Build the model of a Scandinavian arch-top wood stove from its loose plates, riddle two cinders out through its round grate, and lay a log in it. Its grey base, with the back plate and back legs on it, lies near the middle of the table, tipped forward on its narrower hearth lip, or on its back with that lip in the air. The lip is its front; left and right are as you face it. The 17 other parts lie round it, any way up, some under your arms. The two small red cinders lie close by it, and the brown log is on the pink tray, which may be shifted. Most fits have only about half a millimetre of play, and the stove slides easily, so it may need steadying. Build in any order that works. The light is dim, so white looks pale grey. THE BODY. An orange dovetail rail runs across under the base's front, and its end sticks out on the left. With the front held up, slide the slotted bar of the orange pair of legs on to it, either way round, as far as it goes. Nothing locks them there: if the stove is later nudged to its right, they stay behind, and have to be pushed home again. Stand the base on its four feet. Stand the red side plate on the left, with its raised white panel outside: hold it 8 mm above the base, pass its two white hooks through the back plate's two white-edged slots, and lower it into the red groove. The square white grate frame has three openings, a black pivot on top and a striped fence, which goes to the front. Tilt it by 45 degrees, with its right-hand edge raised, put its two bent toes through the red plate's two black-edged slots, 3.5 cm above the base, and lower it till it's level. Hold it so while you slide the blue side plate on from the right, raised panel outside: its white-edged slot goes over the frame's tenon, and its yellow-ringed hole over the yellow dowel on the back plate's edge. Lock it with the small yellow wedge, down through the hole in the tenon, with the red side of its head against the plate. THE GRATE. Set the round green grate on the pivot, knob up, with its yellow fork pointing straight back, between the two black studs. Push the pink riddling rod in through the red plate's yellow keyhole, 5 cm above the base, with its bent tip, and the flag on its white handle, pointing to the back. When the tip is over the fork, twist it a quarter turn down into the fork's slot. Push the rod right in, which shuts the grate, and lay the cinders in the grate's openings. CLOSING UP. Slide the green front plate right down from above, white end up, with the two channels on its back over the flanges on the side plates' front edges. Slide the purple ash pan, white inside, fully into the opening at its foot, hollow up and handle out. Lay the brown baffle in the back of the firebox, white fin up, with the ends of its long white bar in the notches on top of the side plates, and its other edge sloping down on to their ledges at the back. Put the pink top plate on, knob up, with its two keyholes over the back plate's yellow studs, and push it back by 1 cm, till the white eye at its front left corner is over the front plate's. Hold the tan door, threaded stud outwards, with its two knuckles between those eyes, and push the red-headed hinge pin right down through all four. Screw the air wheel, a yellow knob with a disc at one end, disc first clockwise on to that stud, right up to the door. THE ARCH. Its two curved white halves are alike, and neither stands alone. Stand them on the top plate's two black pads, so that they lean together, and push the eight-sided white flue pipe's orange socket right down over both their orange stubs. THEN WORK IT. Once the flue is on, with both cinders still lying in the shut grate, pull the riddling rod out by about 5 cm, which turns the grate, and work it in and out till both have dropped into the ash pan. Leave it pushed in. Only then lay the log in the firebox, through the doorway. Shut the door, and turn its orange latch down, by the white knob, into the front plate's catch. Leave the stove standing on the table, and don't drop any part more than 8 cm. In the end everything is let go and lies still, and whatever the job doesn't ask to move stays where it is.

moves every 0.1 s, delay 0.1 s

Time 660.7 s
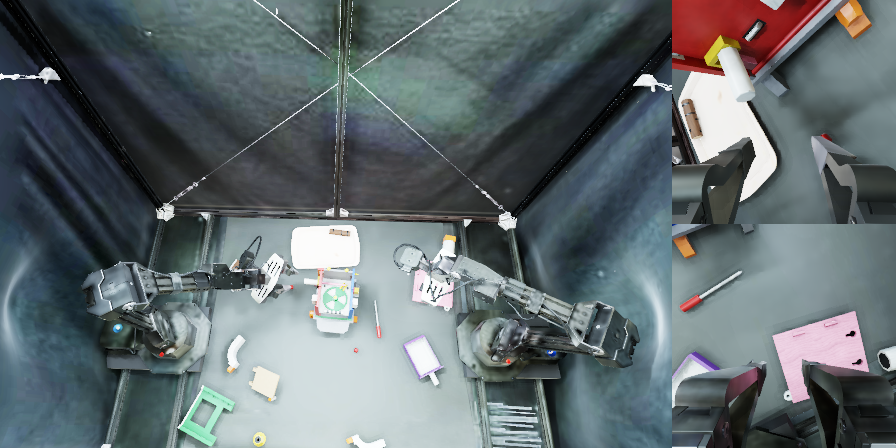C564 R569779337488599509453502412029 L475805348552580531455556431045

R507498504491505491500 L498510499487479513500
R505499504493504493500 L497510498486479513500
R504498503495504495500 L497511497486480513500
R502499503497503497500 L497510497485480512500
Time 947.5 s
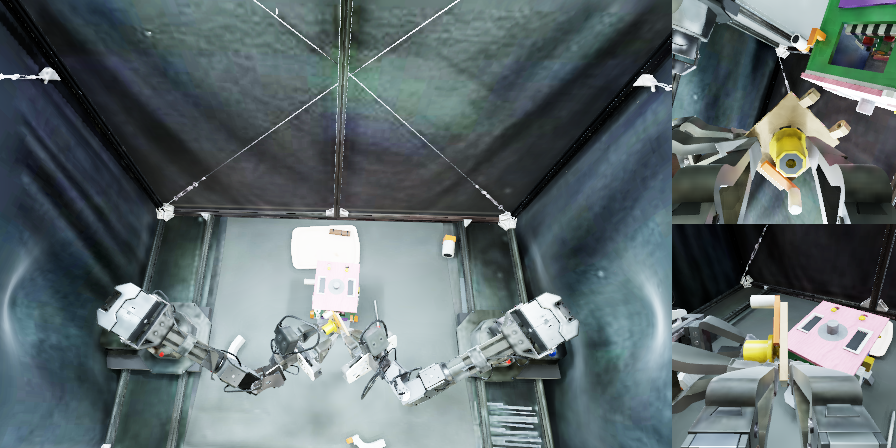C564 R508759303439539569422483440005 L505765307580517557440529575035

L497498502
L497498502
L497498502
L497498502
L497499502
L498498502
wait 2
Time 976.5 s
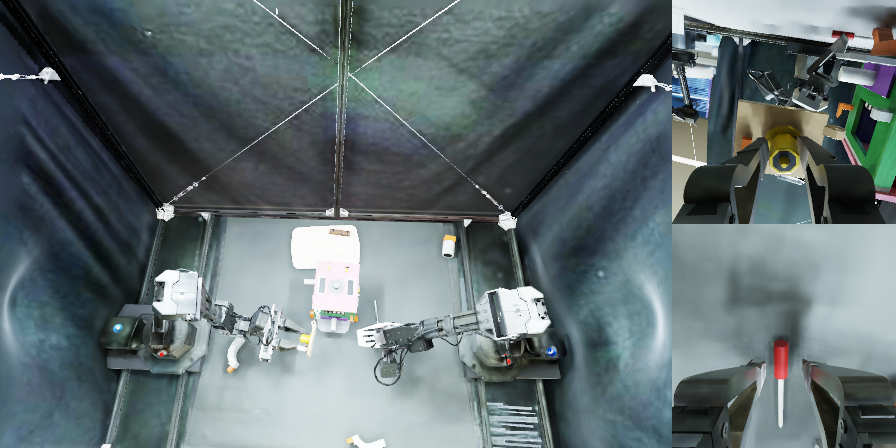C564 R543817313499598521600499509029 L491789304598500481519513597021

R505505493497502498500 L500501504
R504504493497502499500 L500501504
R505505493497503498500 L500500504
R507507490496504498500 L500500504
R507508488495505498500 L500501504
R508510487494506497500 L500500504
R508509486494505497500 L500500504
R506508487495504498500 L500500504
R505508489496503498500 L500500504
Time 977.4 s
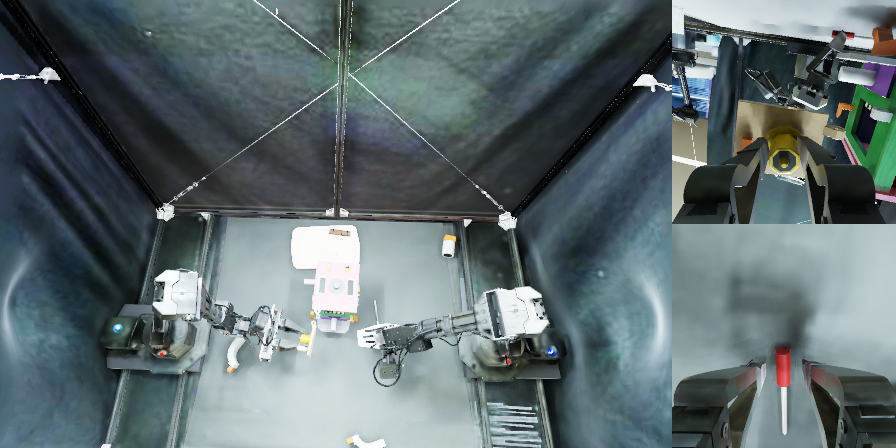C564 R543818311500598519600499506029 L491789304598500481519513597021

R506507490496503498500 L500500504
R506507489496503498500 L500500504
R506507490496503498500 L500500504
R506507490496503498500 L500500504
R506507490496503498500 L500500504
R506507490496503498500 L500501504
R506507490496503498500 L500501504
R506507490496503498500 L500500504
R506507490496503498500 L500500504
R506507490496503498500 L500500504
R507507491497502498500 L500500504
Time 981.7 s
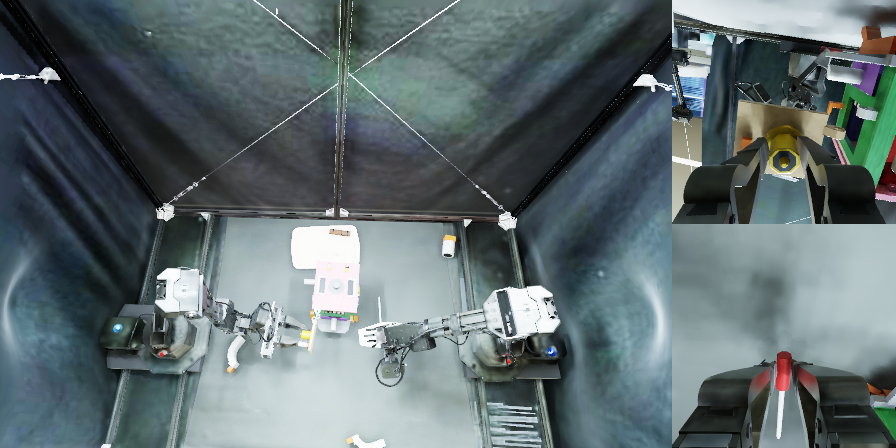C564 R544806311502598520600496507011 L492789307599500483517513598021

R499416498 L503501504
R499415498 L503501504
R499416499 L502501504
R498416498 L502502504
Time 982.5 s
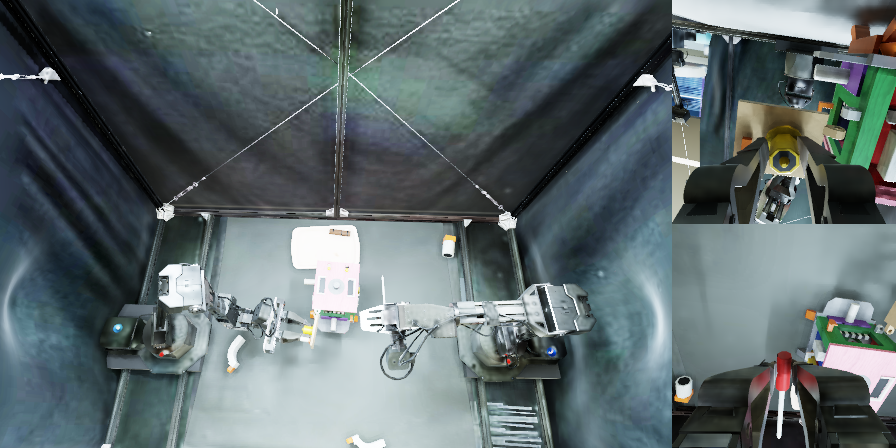C564 R540760311498598518600501506011 L493790310598499483517512598021

R489484502485509522490 L503501504499500501490
R490487500484510523490 L502501504
R491490499484511523490 L502501502
R490490499484512522490
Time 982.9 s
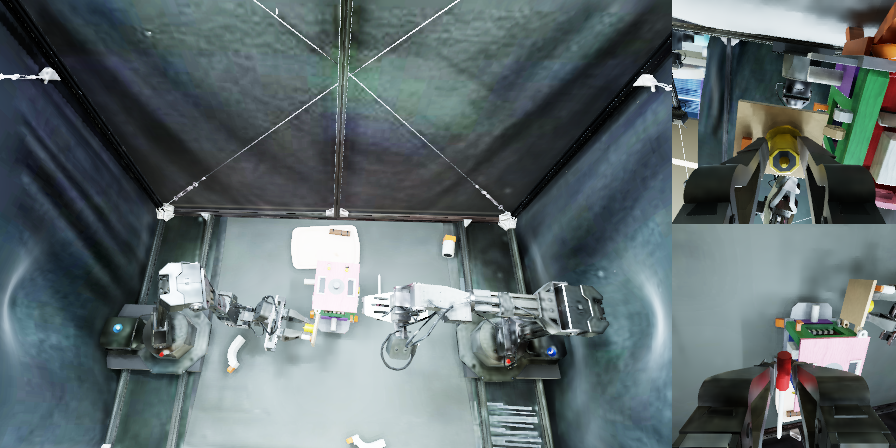C564 R535755311473596502596527493011 L493790312599500483517512598021

R489491500484513522490
R488492500484514522490
R488492500484515521490
R487493500483515521490
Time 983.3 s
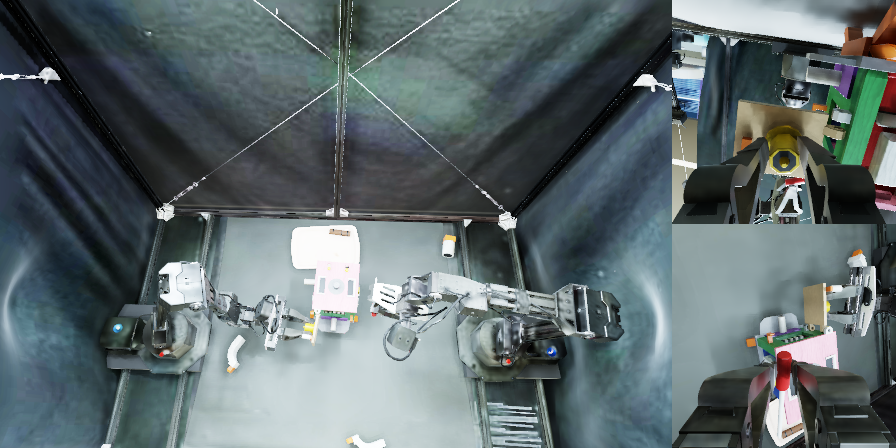C564 R530753310449586493584547473011 L493790312599500483517513598021

R486493501483515521490
R486493502483516520490
R485493502483517520490
R484492502483517520490
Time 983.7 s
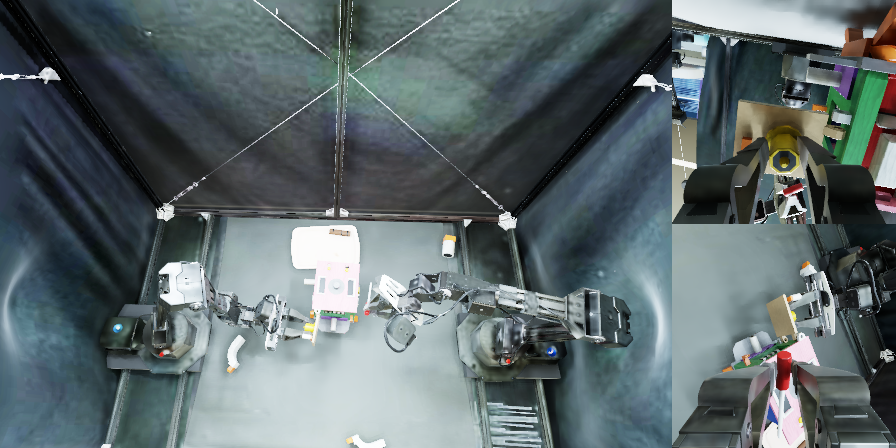C564 R525752310432572489568557454011 L494790312599500483517513598021

R484493504483517519490
R483494505482518518490
R483494505482519518490
R483494504483519517490
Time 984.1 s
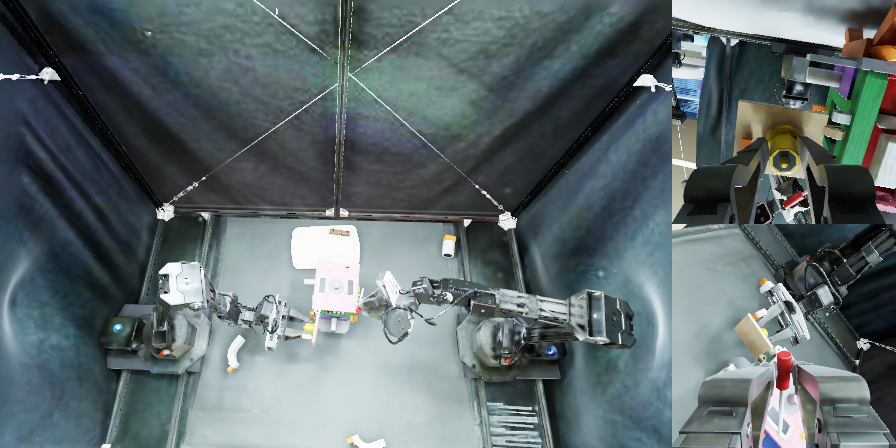C564 R518750312414551494540559429011 L494790312599501483517513598021

R482494502483519516490
R481496502483519515490
R481498503484519514490
R481498504484520514490
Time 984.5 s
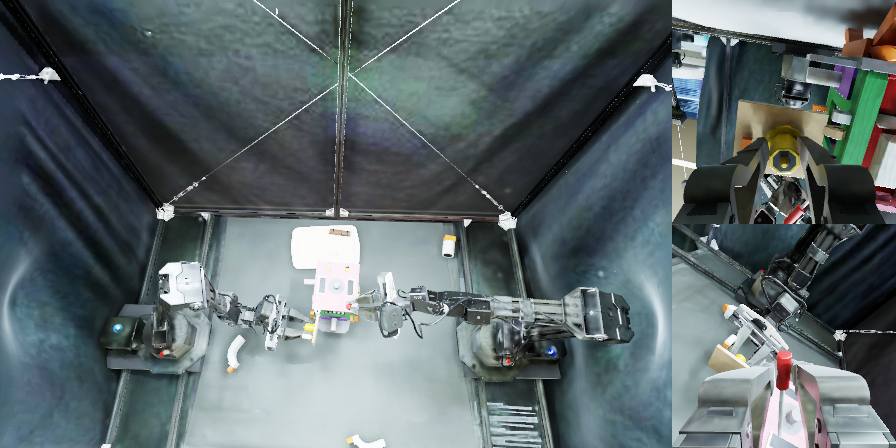C564 R512748312407536505515551415011 L494790312599501483517513598021

R481499505485522513490
R482500505485523512490
R482499506486524511490
R481495506487525511490
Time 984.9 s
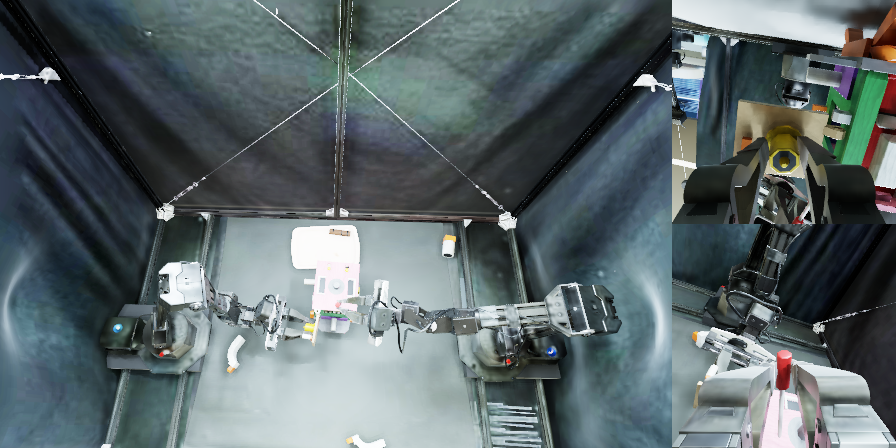C564 R504748314406525524486537408011 L494790312599501483517513598021

R481493506488525510490
R482494505488525510490
R484493505489526510490
R485493504489526510490
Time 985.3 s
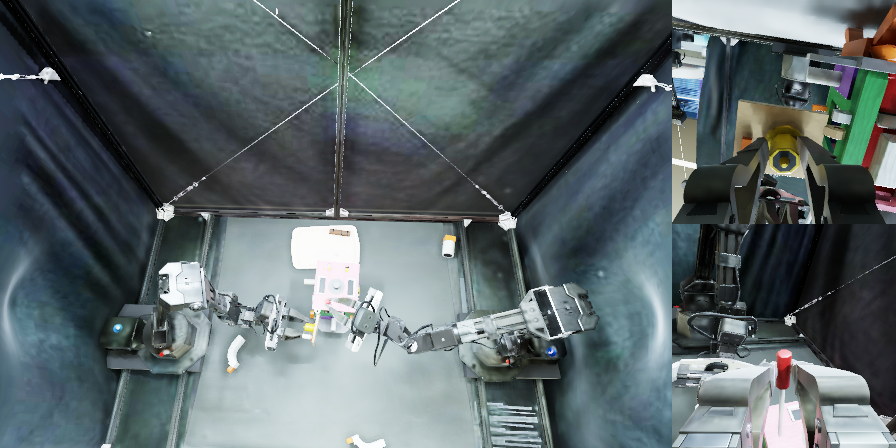C564 R497747317416519551452520415011 L494790312599500483517513598021

R487493503491522509490
R490494503492519507490
R492495503494515506490
R494495501494513505490
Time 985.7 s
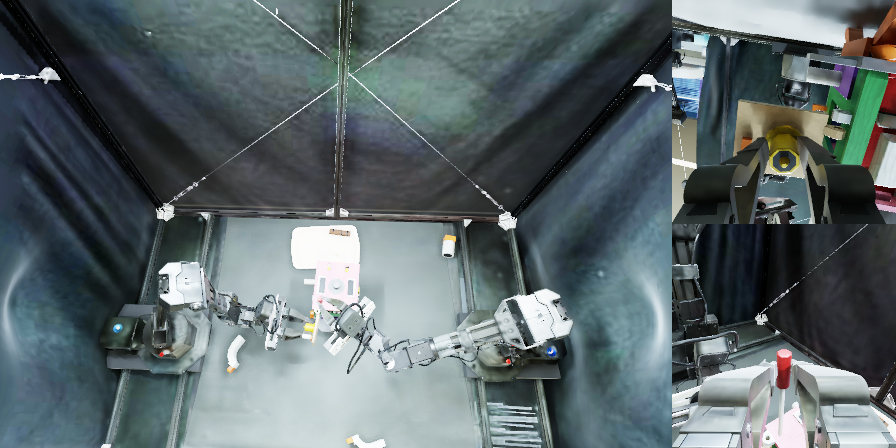C564 R493746318428519567434511426011 L494790312599500483517513598021

R495494500495509505490
R496494500496507504490
R498494500498504503490
R499493499499502503490
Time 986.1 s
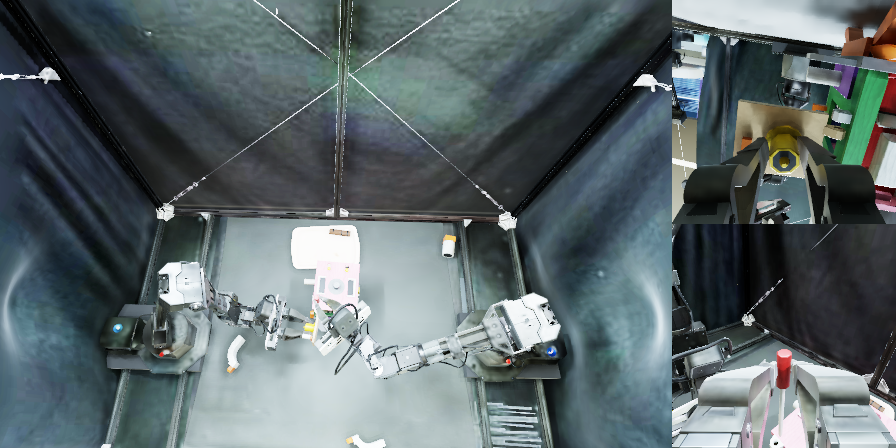C564 R491746319436519574425506434011 L494790312599500483517513598021

R499493499
R499493499
R499493499
R499493499
R499493499
R499493499
R499493499
R499493499
R499493499
R499493498
R499493499
R499493499
R499494499
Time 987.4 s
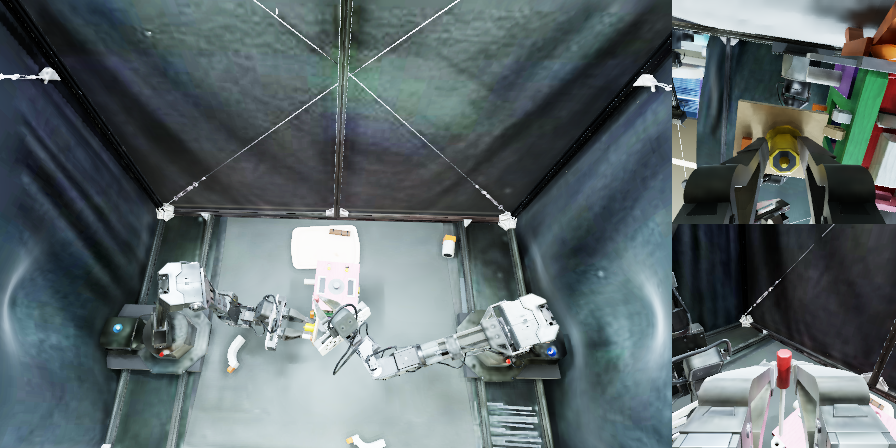C564 R491746319436519574425504434011 L494790312599500483517513598021

R500496499
R500497500
R501497501
R500498500
R500498500
R500498500
R501498500
hold
hold
hold
R501498501
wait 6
R501503501
R502508502501500500490
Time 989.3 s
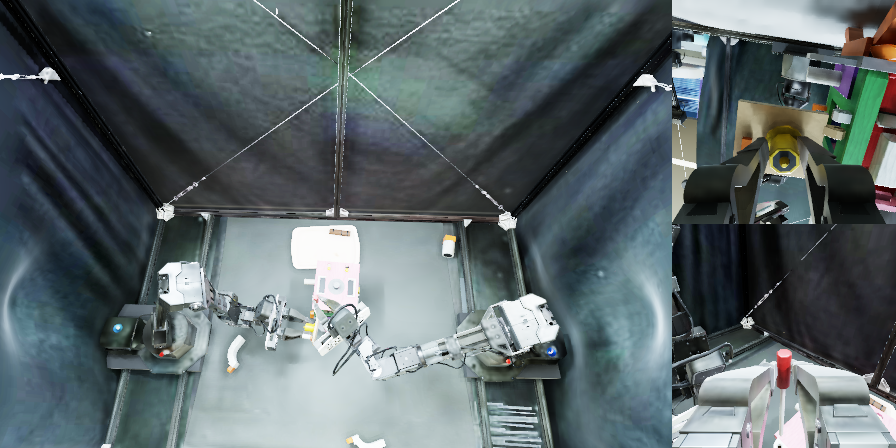C564 R491745319436518574425503434011 L494790312599500483517513598021

R502508501
R502509501
R501510501502500500490
R500511501
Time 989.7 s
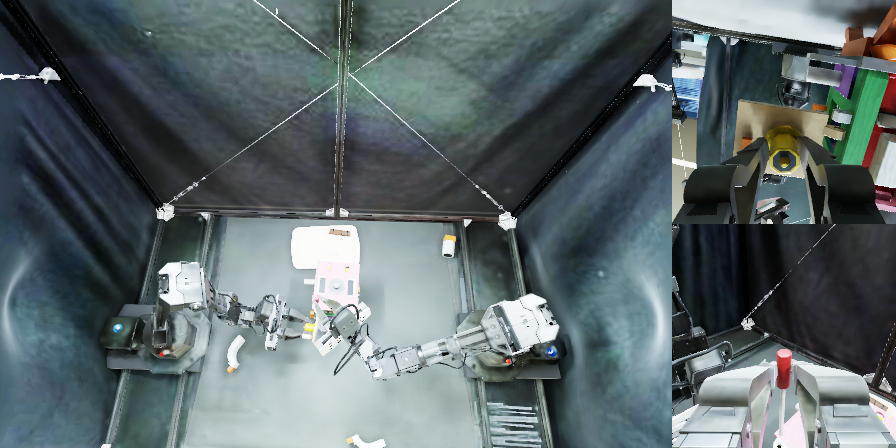C564 R491746319435517574425502434011 L494790312599500483517513598021

R500512502
R500513500
R500515501
R499514500
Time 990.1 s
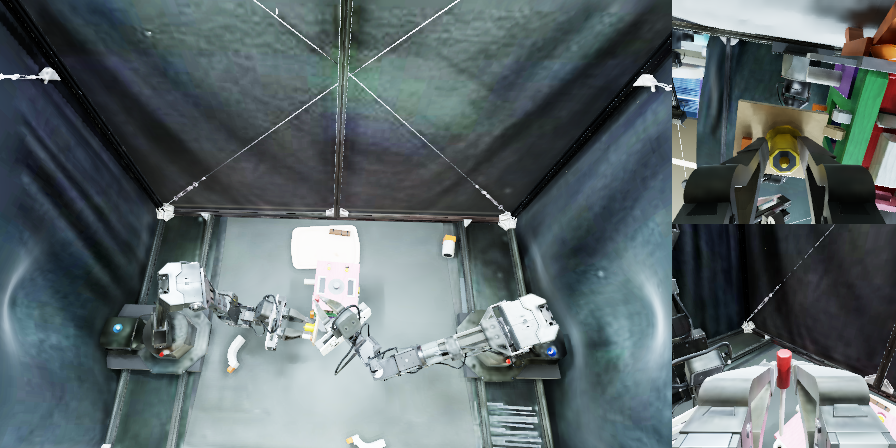C564 R492747319435515574425502434011 L494790312599500483517513598021

R499512500
R499509500
R498507500500501498490
R498506500
R498507500
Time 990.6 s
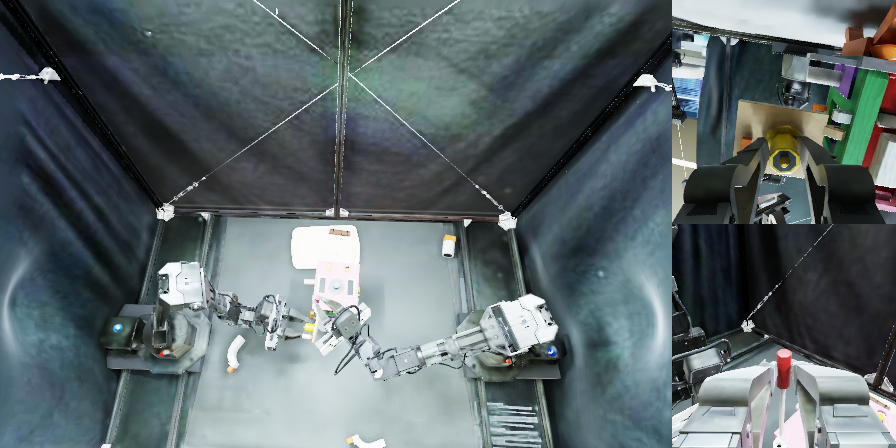C564 R492748319435516575425501434011 L494790312599500483517513598021

R498507499
R497507499
R497507499
R497506499
R498507499
R498507499
R498507500
R498506499
R498507499
R498504499
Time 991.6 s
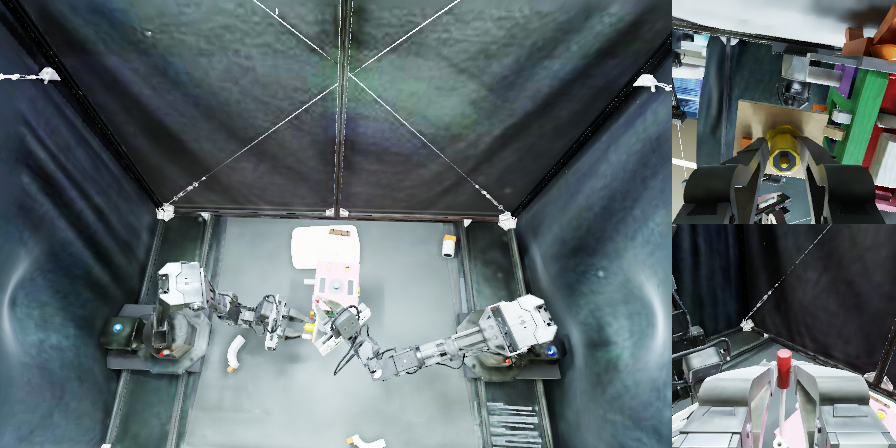C564 R491749319436516575424502435011 L494790312599500483517513598021

R499502499
R499502499
R499502499
R499502499
R499502500
R499502500
R500502500
hold
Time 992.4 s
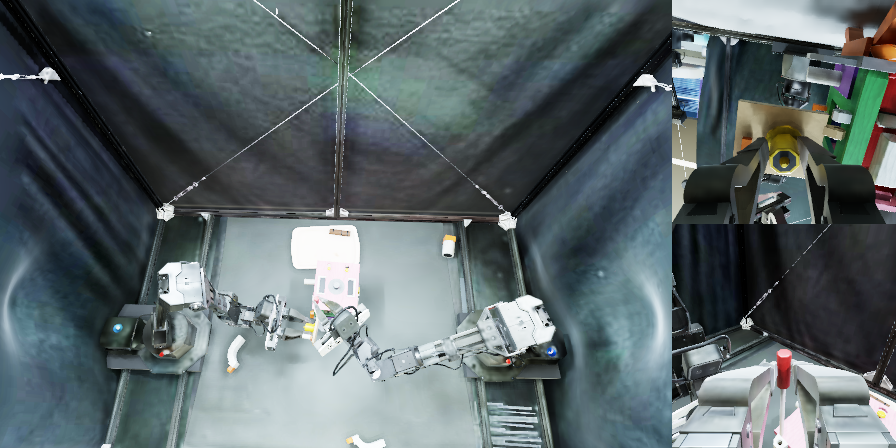C564 R491749319436516575424503435011 L494790312599500483517513598021

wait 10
R501500502499500500490
R501499504497500500490
R501499504
R501496504
R501496502
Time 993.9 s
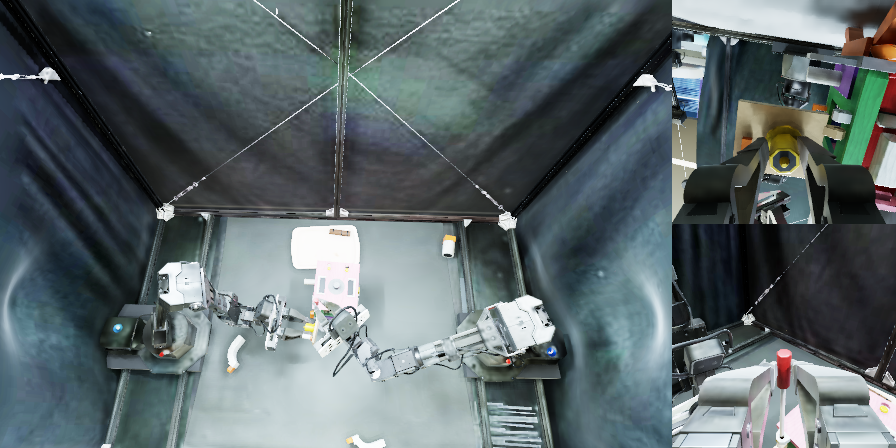C564 R491751319435519574425502434011 L494790312599500483517513598021

R500497501
R500497502
R500498502
R500498502
R500498502
R500498502
R500498502
R500498502
R500498502
R500498502
R500498502
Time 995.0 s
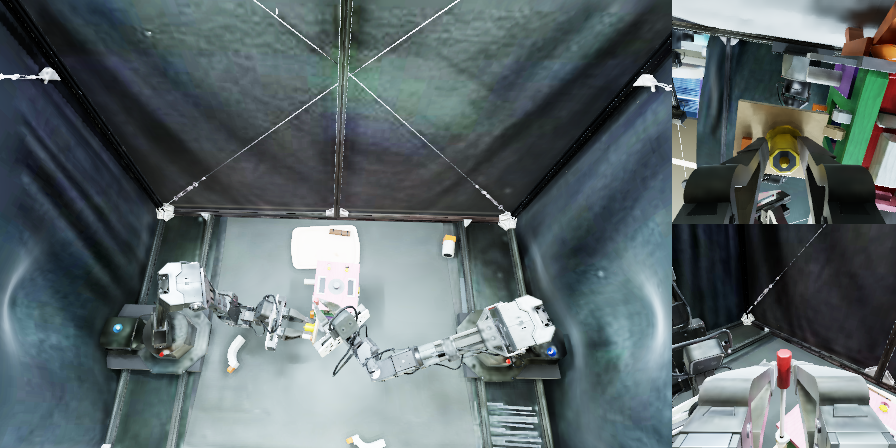C564 R491750319436519574425502434011 L494790312599500483517513598021

R499498501
hold
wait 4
R501504501
R503508501500500498490
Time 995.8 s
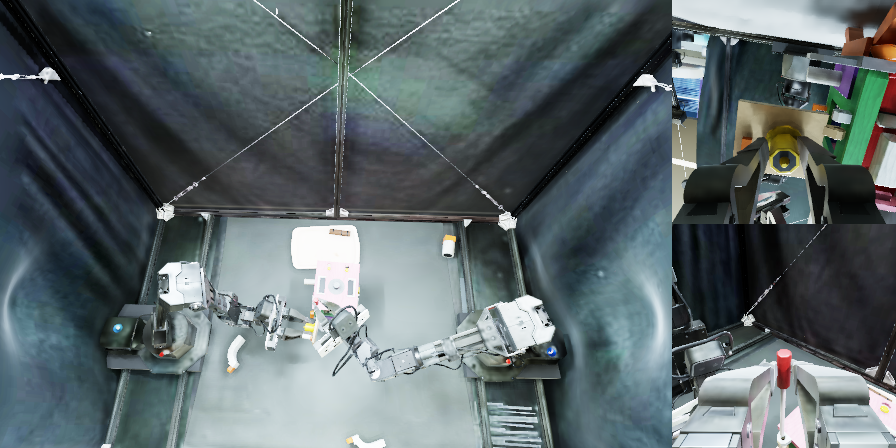C564 R491750319436518574425501434011 L494790312599500483517513598021

R502508501
R502509501
R503511501
R503513501
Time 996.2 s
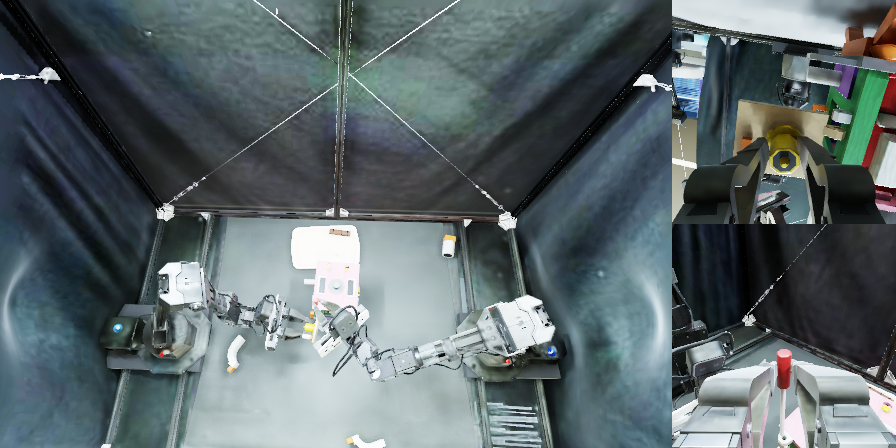C564 R491750319435519574425501434011 L494790312599500483517513598021

R502513501
R502513502
R502514502
R502513501
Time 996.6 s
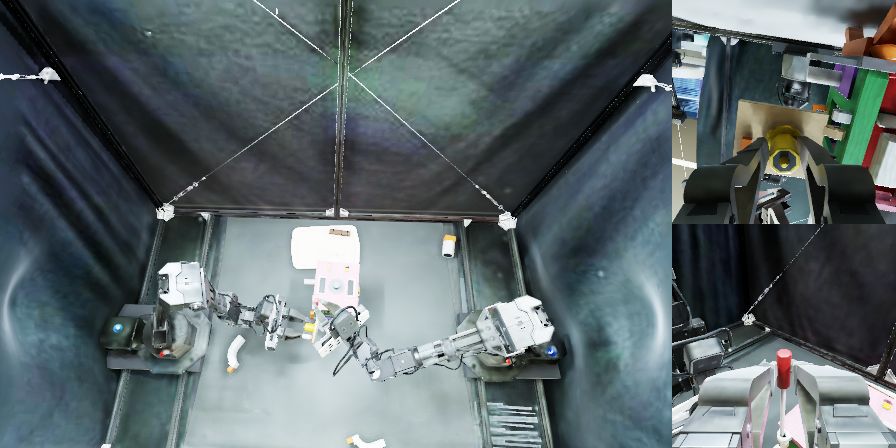C564 R491752319436519574425500434011 L494790312599500483517513598021

R502509501
R501507501500500499490
R500505500
R500505500
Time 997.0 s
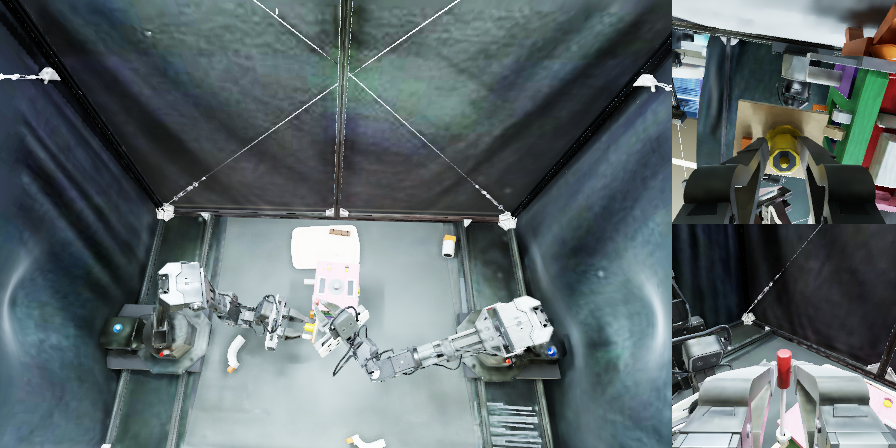C564 R491752319436518574425500434011 L494790312599500483517513598021

R500505500
R500505500
R500505500
R500505500
R500505501
R500503500
R500503500
R501503500
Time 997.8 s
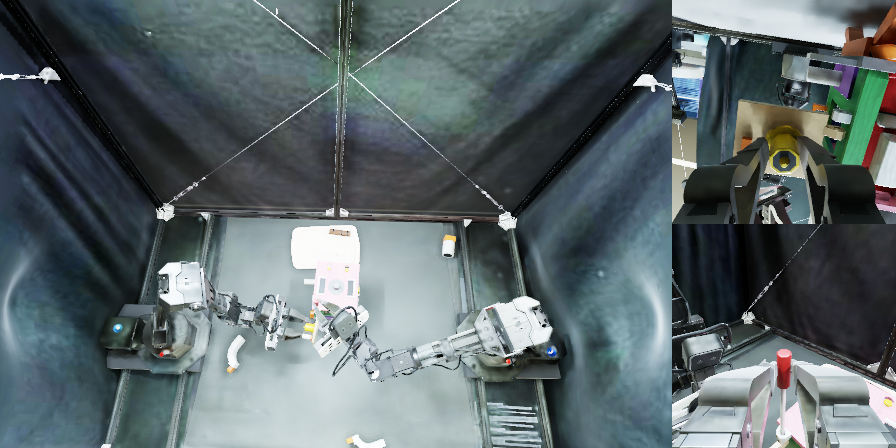C564 R491753319436519574425501434011 L494790312599500483517513598021

hold
R501502500
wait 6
R501501503
R500501505
R502505505
R503509505501501499490
R502508504
R502509503
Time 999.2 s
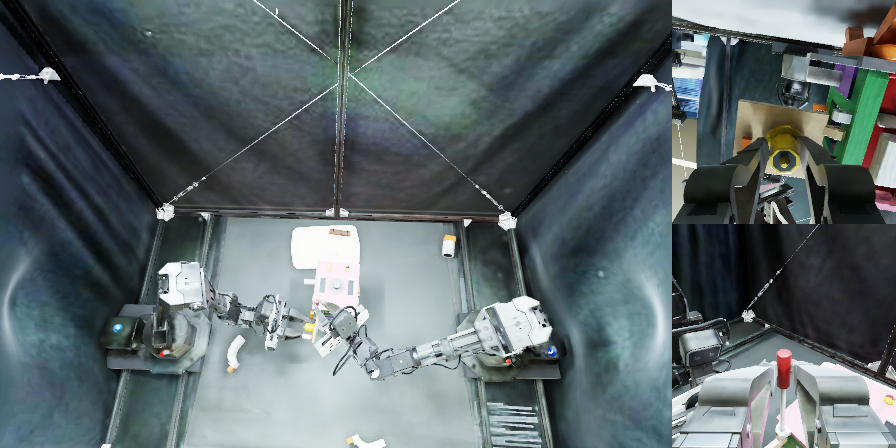C564 R491755319435519574425501434011 L494790312599500483517513598021

R502510503
R502511504
R502511503
R502508503
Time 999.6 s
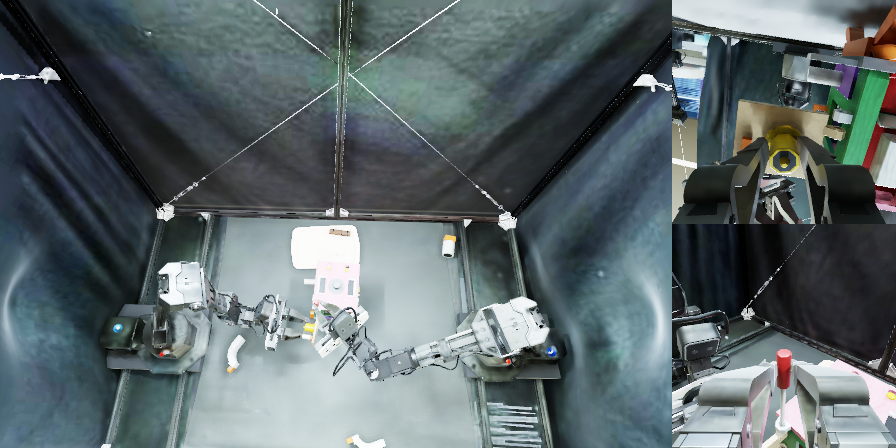C564 R491757319435519574425501434011 L494790312598500483517513598021

R502505503
R501502501
R499499499500500501490
hold
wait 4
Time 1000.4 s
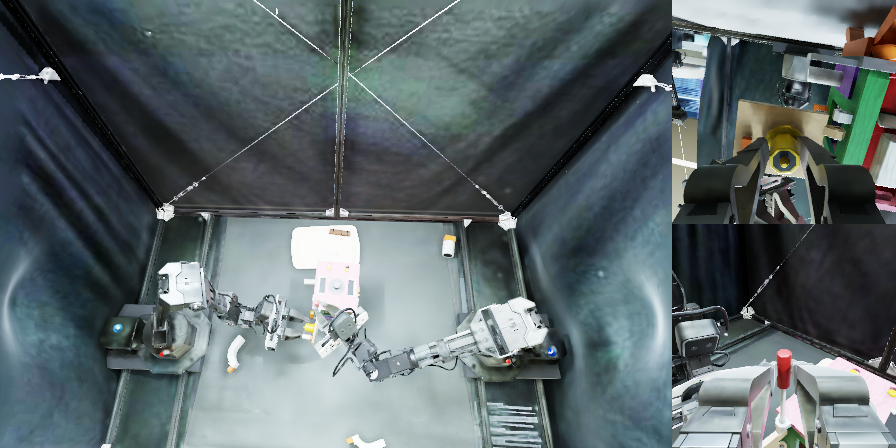C564 R491758319435519574425501434011 L494790312598500483517513598021

hold
hold
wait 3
R501504500
R502508501501500499490
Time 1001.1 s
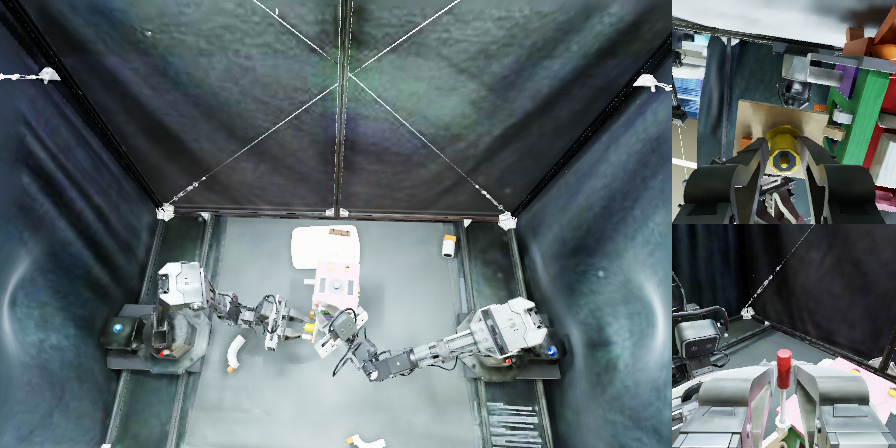C564 R491758319436519574425501434011 L494790312599500483517513598021

R502511501
R503513501
R503513501
R503513501
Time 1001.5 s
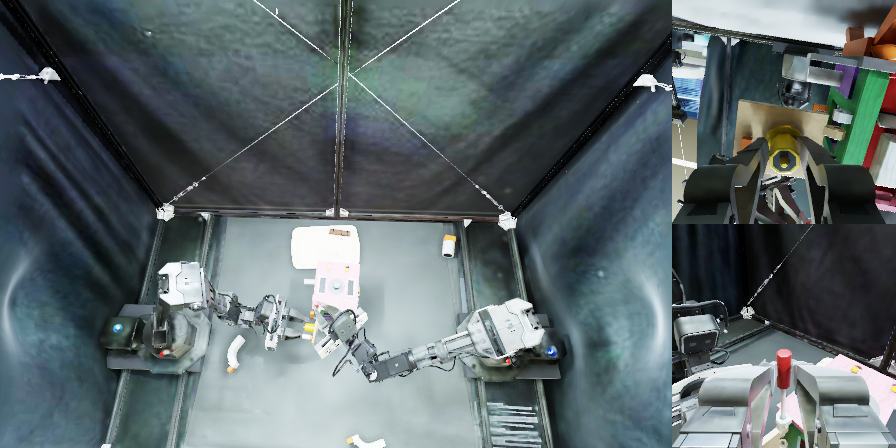C564 R491761319435518574425501434011 L494790312599500483517513598021

R503512501
R503512501
R503511501
R502512501
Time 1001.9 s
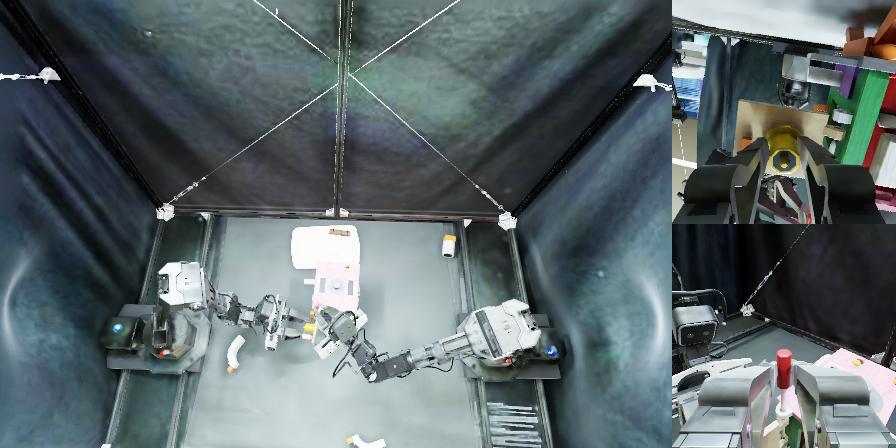C564 R491764319435518574425501434011 L494790312599500483517513598021

R503513501
R503512501
R503510501
R503507500
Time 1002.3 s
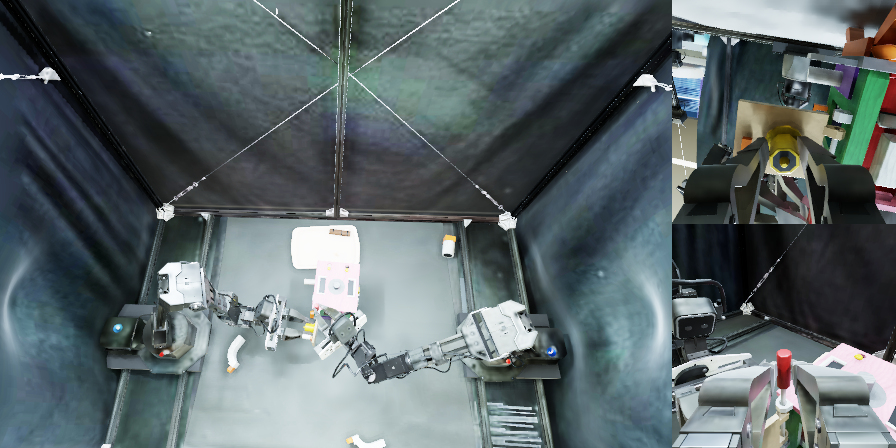C564 R491766319435518574425502434011 L494790312599500483517513598021

R501504500
R500501499499500500490
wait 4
R502505501
R503509501500500499490
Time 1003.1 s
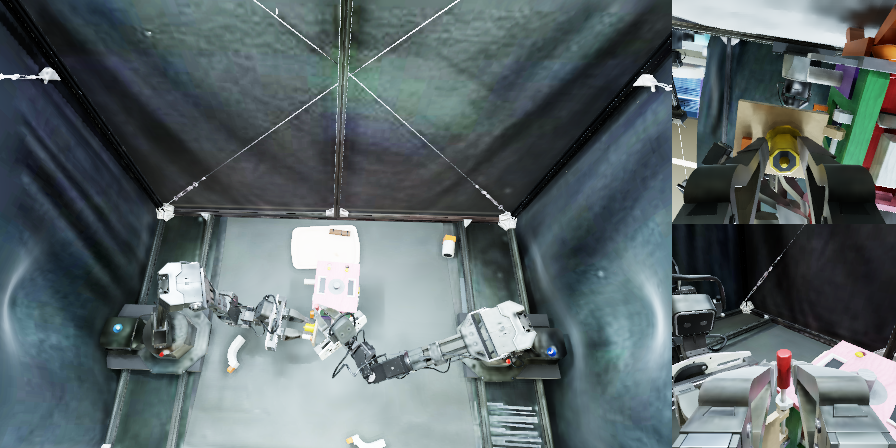C564 R491767319436518574425501434011 L494790312598500483517513598021

R503511501
R503512501
R503511500
R503511501
